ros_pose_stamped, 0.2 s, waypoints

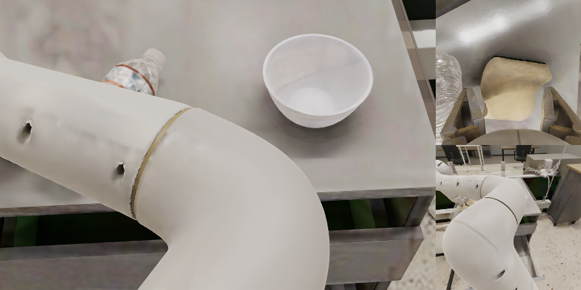R 651 244 20, 33 -10 -94, 30 95 0, 97. Camera 160 2 649, 59 1 -81, 1 -100 0
pose: {position: {x: 0.6512, y: 0.2438, z: 0.0195}, orientation: {x: 0.148, y: 0.974, z: -0.028, w: 0.172}}
gripper: {position: 0.0969}

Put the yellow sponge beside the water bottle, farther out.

pose: {position: {x: 0.6463, y: 0.2443, z: 0.0424}, orientation: {x: 0.148, y: 0.973, z: -0.028, w: 0.172}}
gripper: {position: 0.0974}
